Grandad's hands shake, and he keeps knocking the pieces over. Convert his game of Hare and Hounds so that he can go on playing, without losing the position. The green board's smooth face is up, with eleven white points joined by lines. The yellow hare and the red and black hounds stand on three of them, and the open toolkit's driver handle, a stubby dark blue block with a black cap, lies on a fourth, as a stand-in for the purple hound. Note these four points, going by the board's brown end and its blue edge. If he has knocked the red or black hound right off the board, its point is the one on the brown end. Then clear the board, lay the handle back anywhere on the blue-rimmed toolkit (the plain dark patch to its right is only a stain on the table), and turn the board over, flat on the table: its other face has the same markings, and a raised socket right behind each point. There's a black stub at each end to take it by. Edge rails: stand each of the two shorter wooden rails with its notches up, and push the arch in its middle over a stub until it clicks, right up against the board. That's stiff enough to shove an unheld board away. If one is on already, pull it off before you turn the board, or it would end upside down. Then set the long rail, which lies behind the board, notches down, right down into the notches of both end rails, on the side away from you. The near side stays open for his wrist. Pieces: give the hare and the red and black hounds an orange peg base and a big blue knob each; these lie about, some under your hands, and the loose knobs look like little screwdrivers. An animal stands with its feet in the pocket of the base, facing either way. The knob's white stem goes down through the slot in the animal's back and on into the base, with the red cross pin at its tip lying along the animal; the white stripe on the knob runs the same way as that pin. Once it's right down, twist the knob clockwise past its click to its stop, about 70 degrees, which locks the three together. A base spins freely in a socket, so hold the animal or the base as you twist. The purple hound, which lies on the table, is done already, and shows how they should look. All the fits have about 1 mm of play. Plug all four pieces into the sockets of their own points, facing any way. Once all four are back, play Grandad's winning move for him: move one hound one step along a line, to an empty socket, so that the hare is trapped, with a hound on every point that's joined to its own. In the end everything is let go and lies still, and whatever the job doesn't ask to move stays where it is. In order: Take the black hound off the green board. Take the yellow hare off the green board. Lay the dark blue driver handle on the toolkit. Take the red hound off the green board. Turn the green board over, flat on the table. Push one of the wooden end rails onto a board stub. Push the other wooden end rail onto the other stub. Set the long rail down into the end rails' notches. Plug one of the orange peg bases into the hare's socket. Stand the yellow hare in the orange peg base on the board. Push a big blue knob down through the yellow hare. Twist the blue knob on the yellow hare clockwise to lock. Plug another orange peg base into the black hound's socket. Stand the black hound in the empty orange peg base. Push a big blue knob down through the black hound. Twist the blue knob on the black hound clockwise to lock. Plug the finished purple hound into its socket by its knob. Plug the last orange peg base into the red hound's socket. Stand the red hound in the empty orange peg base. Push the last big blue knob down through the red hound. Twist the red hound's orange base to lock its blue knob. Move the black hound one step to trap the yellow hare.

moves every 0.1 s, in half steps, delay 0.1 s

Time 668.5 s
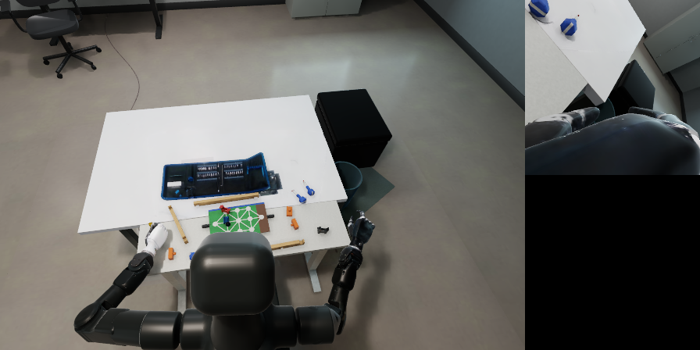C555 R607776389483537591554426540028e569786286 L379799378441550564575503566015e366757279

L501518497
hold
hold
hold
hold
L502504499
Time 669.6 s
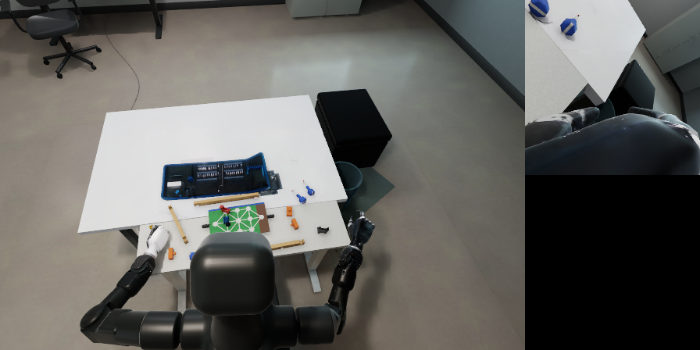C555 R607776389483537591554426540028e569786286 L379804378441551563574502568015e369761279

L499506498
L498504496
hold
L499502498498500501523
L498502501499500503523
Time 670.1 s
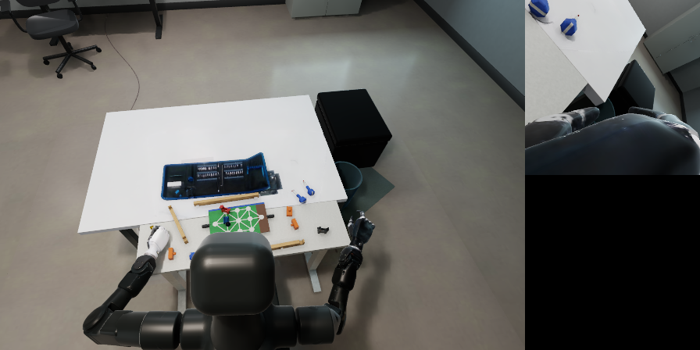C555 R607776389483537591554426540028e569786286 L379805378441551562573502568017e370763278

L500502500501500502513
L500500500500500500505
hold
hold
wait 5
L513480488500500500521
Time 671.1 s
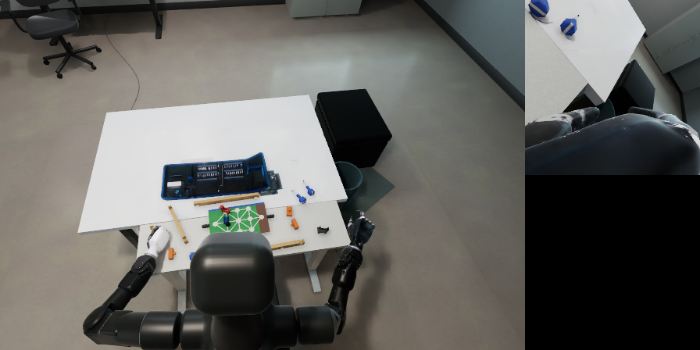C555 R607776389483537591554426540028e569786286 L379805378441551562574503568029e370763278

L525462477500500500521
L547460478499512498512
L559470486499522498500
L566476492499526498500
L544486497499518498500
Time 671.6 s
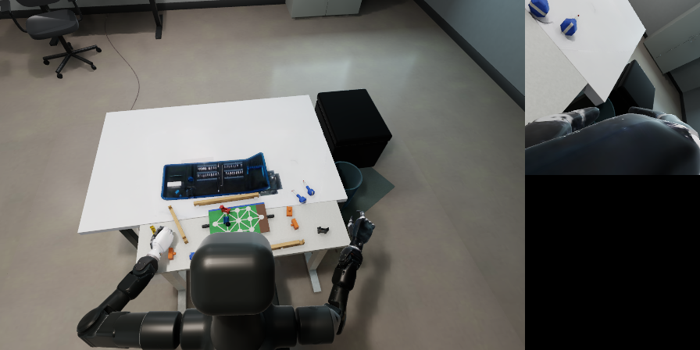C555 R607776389483537591554426540028e569786286 L388798374447552567579502561046e368760276

L546488503498516496500
L561488507498518494500
L579484509499522492500
L553488508500514494500
L555490508500512494500
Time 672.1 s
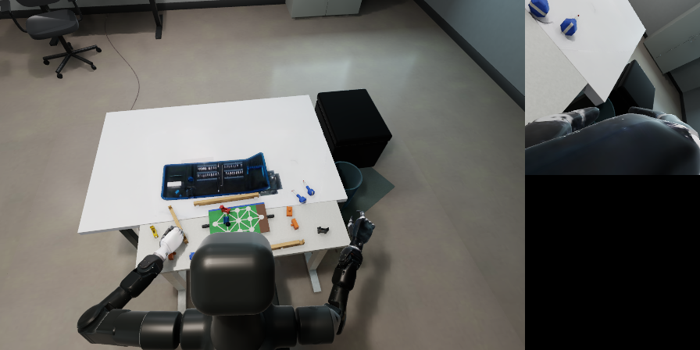C555 R607776389483537591554426540028e569786286 L402795375459555573587499549046e368760279

L567490509500514494500
L583490512498518490500
L556490510500512494500
L555490512500512494500
L565492512500514494500
